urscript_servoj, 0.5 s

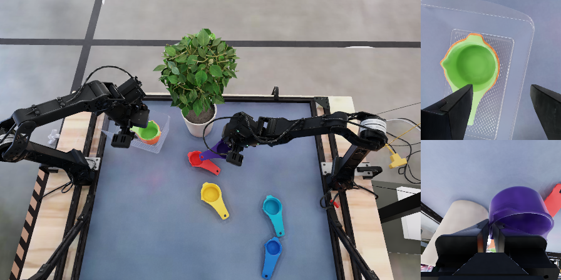R joints -16 98 55 -11 7 -7, 135 -63 85, 28 53 -80, -95 25 -16, 4. L joints 37 74 58 -63 4 45, 140 260 148, 5 -21 -98, -99 13 -8, 49. Camera -314 1 1035, 43 0 -90, 2 -100 1
servoj([-0.2789, 1.7053, 0.9581, -0.1834, 0.1254, -0.1147]) # right
rq_move(243) # right
servoj([0.6478, 1.2971, 1.0149, -1.1052, 0.0721, 0.7871]) # left
rq_move(97) # left

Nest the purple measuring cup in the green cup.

servoj([-0.0369, 2.1098, 1.6591, -0.6578, 0.3609, 0.5493]) # right
rq_move(255) # right
servoj([0.2316, 1.2453, 0.9510, -0.8069, 0.0867, 0.3008]) # left
rq_move(94) # left
